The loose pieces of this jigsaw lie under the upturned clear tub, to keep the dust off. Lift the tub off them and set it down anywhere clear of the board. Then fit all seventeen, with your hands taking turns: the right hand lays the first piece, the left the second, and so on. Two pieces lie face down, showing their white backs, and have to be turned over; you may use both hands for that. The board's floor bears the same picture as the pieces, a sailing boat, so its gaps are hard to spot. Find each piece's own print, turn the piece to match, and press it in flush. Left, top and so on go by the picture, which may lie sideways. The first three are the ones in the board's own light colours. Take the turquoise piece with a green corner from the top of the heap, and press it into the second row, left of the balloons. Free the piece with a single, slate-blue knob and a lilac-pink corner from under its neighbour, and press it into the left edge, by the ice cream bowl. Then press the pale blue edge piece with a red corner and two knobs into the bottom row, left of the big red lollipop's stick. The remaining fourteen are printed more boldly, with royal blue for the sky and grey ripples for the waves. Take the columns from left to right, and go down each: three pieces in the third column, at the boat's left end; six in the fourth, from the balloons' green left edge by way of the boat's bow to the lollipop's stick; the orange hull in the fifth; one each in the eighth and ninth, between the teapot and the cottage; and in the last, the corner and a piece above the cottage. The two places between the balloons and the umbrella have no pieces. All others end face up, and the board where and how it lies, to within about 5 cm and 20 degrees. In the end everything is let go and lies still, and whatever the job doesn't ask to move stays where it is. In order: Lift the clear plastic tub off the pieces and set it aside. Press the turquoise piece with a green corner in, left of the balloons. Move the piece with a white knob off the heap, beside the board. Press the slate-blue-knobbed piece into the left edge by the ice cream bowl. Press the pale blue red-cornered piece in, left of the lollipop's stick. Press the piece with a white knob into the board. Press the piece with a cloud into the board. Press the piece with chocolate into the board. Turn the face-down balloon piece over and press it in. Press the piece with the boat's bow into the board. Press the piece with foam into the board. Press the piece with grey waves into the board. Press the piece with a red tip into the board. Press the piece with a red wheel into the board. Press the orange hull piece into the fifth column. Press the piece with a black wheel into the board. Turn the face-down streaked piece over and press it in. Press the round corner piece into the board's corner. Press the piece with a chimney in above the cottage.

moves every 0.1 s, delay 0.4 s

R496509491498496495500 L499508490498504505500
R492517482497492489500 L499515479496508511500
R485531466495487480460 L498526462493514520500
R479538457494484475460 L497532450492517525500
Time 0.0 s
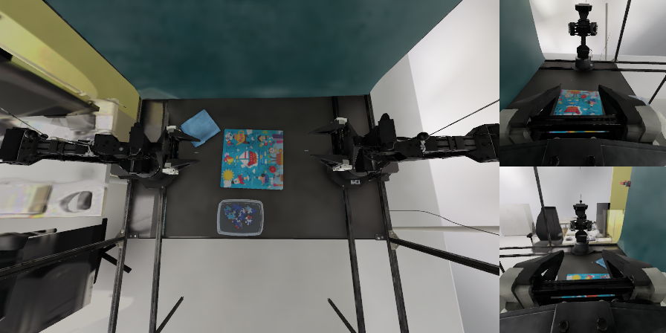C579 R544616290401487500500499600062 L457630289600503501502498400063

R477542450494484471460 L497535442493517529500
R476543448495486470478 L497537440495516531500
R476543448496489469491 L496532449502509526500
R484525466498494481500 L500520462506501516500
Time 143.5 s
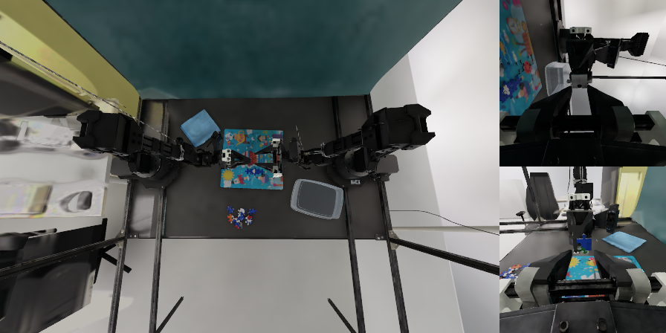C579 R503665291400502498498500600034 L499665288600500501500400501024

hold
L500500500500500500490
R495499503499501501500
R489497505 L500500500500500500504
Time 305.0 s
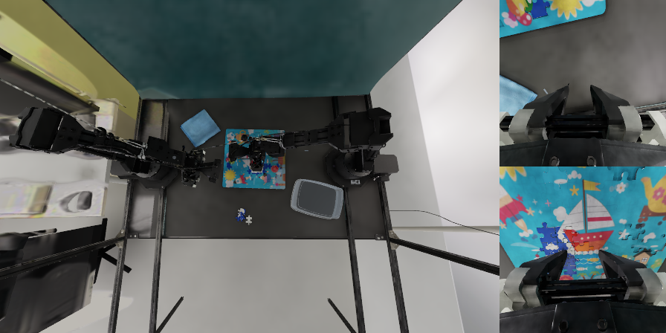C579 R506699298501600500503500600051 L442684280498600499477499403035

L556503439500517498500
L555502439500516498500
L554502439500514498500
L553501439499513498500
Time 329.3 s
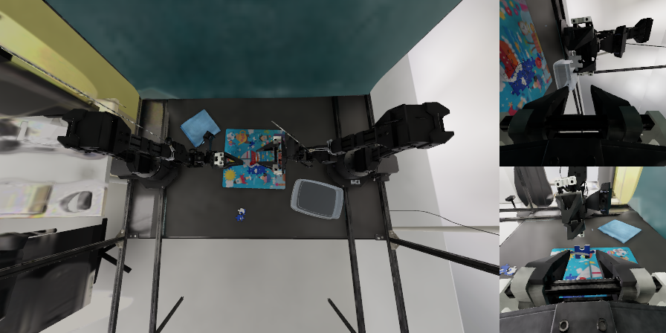C579 R505668294402520502501498600041 L491665286600506499506401485036

R503524524501503459490 L499511479532514515500
R503518518499502467490 L500505482523511511500
R505522520496502463490 L500506481524513511500
R505527523494501456490 L501508479531518513500
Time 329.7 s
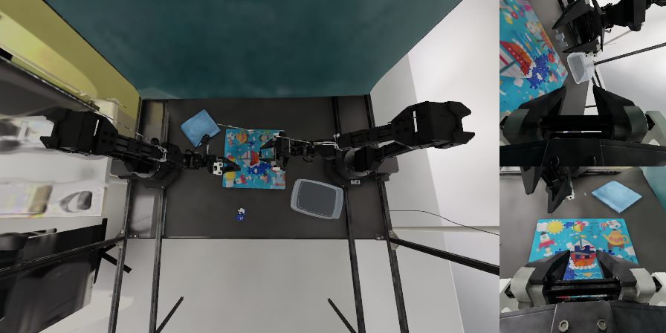C579 R508676299413550506504495600041 L488668282598519494516409463043

R507533528492501448504 L501510474536523515500
R502530532493501457490 L501510473536526515500
R497527534494501466493 L501509473535528515500
R492518529496500482493 L501509473533530515500
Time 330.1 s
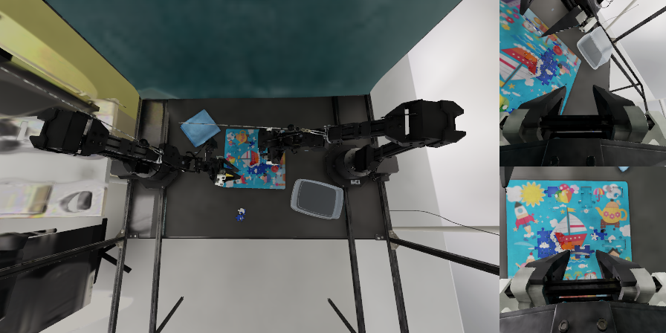C579 R510685307449586507503493600041 L487672275591540489519434427044

R492512523498499492493 L500511474532532515500
R493503512 L500512474531534514500
R495499504 L501512473529534514500
R497496500 L501511473527535514500
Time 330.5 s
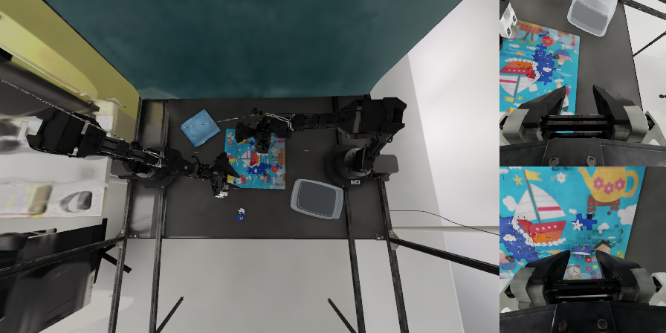C579 R511697318497600500503500600041 L488677266576562483497477403044

R498496500 L500510474526537514500
R497495499 L500509474524538515500
R497495499 L501509474522539515500
R498496499 L501508474520540515500
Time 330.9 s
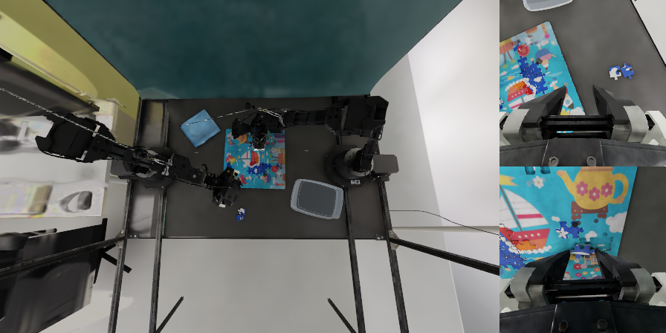C579 R509700322502600499503501600041 L487681256556581482455512412044

R499498499 L500508474518540515500
R499498500 L499508475516540516500
R499498500 L500508475514539516500
R499498500 L500512479511533514500
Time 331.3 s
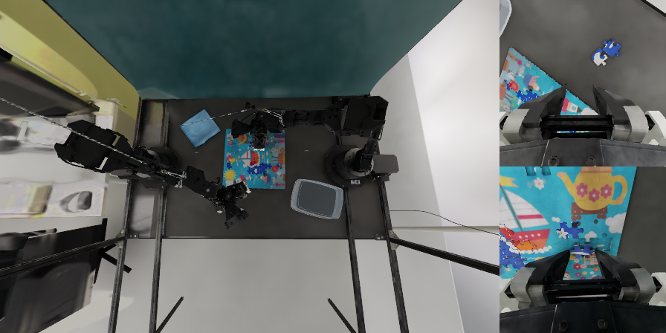C579 R509699322502600499503501600041 L487685249535593486419523446044

R499498500 L500516482508528512500
R499498500 L500518489504516508500
R499498500 L500517495501505504500
R499498500 L501508498
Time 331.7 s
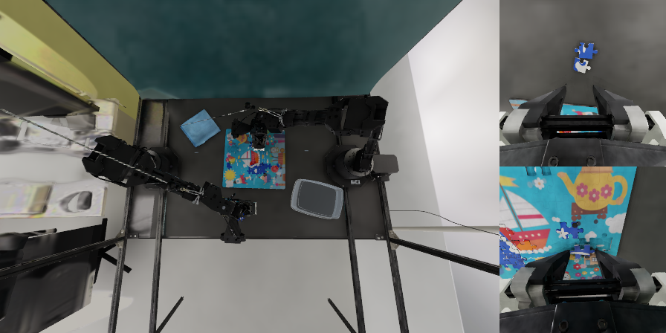C579 R509699322502600499502501600041 L487691239508600496401508506044

R499498500
L500496499
L500495499
L500495499
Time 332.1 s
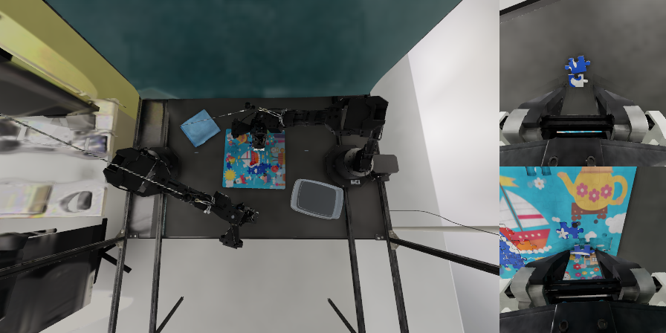C579 R509699322502600499502501600041 L487698236499600502404498526044

L500495499
L501495500
L501496500
L502496500
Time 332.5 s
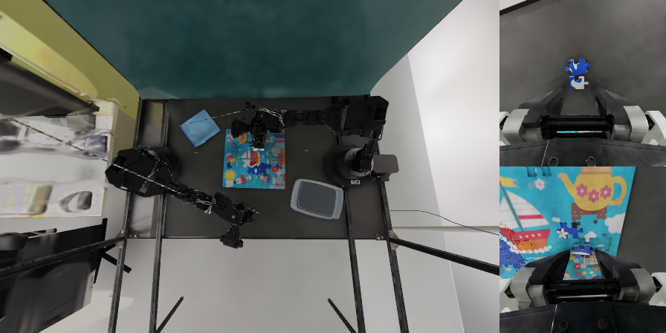C579 R509699322501600499502501600041 L487699236499600501403498526044

L501496499
L501496500
L501497500
hold
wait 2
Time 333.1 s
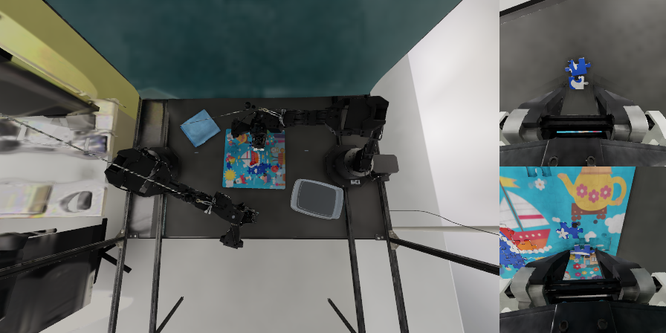C579 R509699322501600499502501600041 L487699236498600501403498525044

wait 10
R497503504500501501490
R494506509
R495506508
R499508506
R502507504
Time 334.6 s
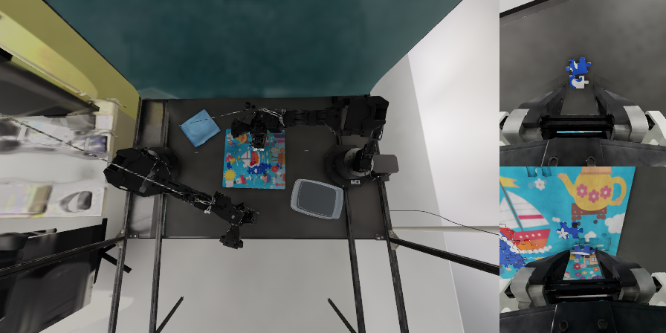C579 R509699323501600499502501600041 L487698236499600501403499525044

R503507503
R503507503
R503507503
R502505502
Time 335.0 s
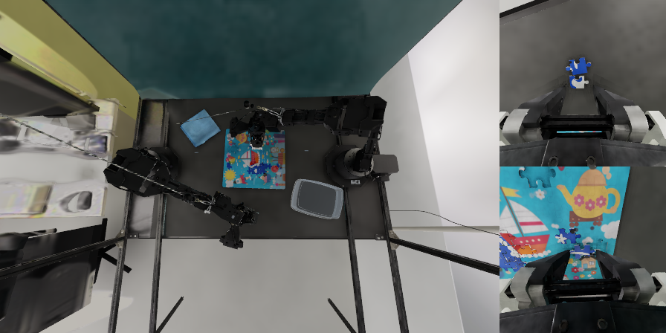C579 R506698324499600500502500600041 L487698236499600501403499525044

R502503501
hold
hold
hold
